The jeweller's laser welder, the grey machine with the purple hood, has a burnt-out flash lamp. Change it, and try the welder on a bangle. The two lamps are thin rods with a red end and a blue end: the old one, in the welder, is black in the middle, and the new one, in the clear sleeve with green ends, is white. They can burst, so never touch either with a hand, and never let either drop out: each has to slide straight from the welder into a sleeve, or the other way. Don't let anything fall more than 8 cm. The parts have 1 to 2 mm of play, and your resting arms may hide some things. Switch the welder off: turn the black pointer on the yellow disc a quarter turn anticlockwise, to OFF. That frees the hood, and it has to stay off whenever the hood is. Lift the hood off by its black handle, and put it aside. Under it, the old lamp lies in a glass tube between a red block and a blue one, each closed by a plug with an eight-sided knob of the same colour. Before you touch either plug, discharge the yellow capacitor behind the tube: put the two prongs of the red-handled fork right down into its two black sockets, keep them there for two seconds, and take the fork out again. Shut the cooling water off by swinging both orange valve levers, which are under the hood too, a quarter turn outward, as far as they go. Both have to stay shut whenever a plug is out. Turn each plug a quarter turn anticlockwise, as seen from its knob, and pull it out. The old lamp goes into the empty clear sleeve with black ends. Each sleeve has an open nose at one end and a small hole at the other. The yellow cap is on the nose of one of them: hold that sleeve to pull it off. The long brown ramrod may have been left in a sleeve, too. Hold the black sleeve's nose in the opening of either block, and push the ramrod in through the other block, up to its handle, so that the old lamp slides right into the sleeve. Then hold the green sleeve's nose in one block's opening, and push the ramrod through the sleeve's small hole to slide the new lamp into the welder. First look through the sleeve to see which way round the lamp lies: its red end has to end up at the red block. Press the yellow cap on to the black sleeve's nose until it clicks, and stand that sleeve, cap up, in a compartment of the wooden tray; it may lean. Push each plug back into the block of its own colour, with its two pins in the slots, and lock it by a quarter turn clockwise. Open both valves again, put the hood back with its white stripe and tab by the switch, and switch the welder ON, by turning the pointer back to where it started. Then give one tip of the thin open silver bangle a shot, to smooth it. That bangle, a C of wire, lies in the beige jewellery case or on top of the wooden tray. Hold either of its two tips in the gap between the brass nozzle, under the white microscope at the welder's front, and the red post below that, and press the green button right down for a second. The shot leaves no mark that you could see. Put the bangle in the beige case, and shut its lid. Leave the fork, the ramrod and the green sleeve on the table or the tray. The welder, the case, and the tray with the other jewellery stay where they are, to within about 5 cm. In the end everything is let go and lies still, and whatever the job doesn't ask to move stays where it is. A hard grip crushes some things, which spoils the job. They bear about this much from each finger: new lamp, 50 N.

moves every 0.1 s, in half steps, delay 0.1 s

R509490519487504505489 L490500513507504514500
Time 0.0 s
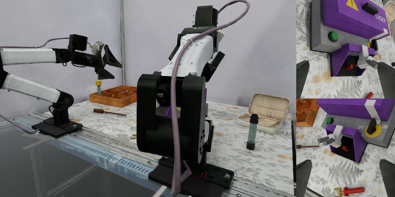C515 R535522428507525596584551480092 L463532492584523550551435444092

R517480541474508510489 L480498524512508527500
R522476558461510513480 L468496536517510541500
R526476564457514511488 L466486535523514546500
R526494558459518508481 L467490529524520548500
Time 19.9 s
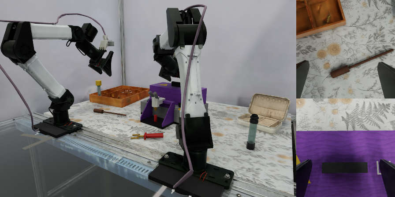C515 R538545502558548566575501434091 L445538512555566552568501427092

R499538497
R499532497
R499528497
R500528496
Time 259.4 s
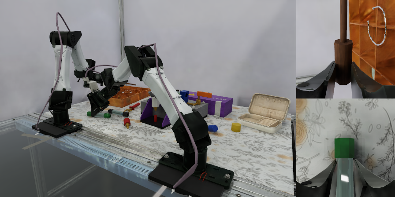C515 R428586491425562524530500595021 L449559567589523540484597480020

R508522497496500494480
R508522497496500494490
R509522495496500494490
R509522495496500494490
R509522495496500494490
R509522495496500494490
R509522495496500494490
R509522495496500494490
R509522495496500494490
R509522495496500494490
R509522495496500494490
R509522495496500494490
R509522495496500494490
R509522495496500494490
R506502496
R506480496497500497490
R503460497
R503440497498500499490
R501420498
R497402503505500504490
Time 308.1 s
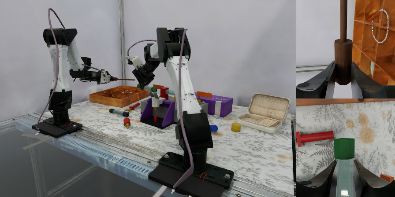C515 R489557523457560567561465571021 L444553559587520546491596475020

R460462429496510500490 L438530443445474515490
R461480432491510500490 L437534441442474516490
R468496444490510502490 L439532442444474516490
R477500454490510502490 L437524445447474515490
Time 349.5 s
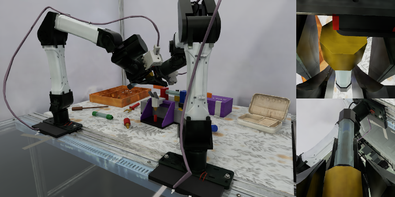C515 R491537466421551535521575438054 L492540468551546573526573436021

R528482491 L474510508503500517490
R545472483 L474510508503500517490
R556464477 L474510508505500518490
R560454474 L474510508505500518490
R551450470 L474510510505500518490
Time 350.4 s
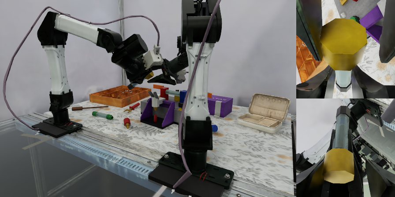C515 R500535464422553535522574436054 L493540468551546572526572436021

R527454475 L472510509504500520490
R524454476 L472510509505500518490
R524454476 L471510511507498519490
R524456476 L471510511507498519490
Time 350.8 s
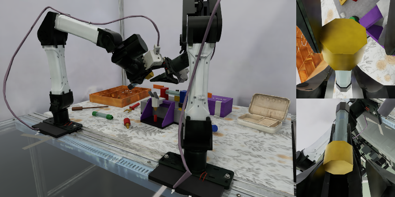C515 R503533463422553534522574436054 L493540468551546572526572435021

R519460478 L471510511507498519490
R514464480 L471510511507498519490
R508464482 L471510511507498519490
R507464484 L471508511507498519490
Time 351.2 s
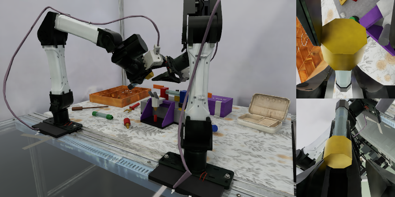C515 R504532462422553534522574436054 L493540468551546572526572436021

R509464484505500504500 L474508510505498518490
R509464484505500504500 L479506508504500515490
R509464484505500504500 L481506507504500511490
R508464486505500504500 L484504506502500510490
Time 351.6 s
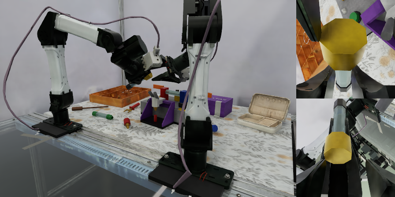C515 R504532462422553534522573436054 L491540468549547573523574436021

R508464486505500502500 L484504506502500510490
R508466488505500502500 L486504507502500510490
R506472487 L486504507502500510490
R506476487 L484504506502500510490
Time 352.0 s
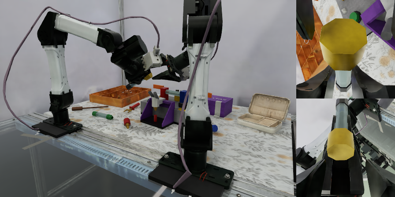C515 R505531461422553534522574436054 L491540468549547573523574436021

R505476489 L484504506502500510490
R505476489 L484504506502500510490
R505476489 L484504506502500510490
R505476489 L484504506502500510490
R505476489 L487504505503500508490
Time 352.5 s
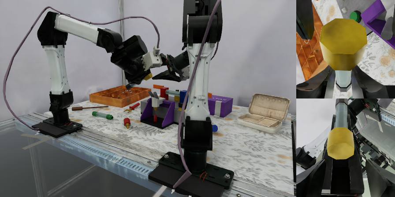C515 R505531461422553534522574436054 L491541468549548573523574437021

R505476489 L489502504502500505490
R506478492 L494502504
R505484494 L495502502
R502494496 L497500503
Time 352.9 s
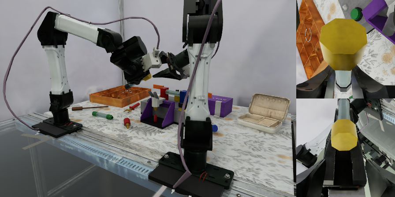C515 R505528460422552535521575437054 L490541469548548573521575437021

L497500503
L497500503
L497500503
L495500502
L497500503
L497502501
L497500501
hold
L463476518506488492490
L431450537511476481490
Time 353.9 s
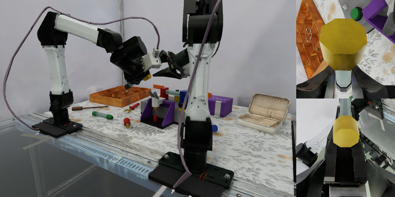C515 R505527460422551535521575438054 L490541469548548573521575437021

L411440552514468473490
L399438562516464470490
L407452561517464472490
L411470565515464476490
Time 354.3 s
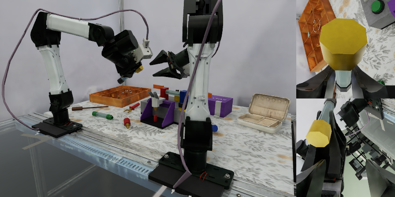C515 R505527460422551535521575438054 L480533474545541579536573442021

L413480571515462476490
L417484572514464478490
L420480576514462473490
L423480577514462469490
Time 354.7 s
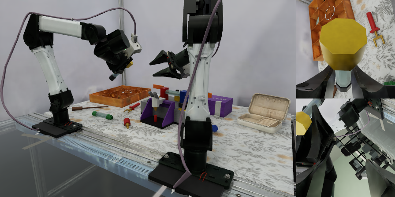C515 R505527460422551535521575438054 L469529482537534586552570450021

L438486564512466474490
L444490567511466470490
L447490568510468467490
L455496561511472472490
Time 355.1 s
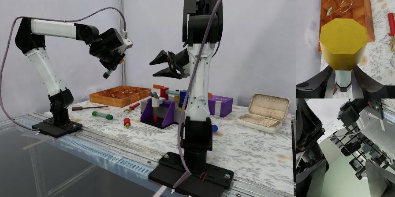C515 R505527460422551535521575438054 L459527491527528592567563461021

L452492566512470473490
L456488568515470472490
L458496569513470475490
L453498575513470477490
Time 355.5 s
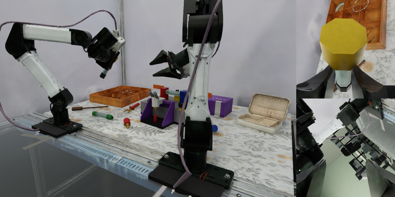C515 R505527460422551535521575438054 L451527501517523596580554473021

L459496576513472475490
L463500578513474475490
L468508580512478474490
L474508581512480474490
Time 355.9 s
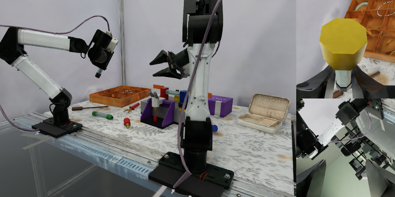C515 R505527460422551535521575438054 L441528513500516599588547492021

L478508582512482473490
L481510586512484473490
L485516587512484473490
L486520590513486471490
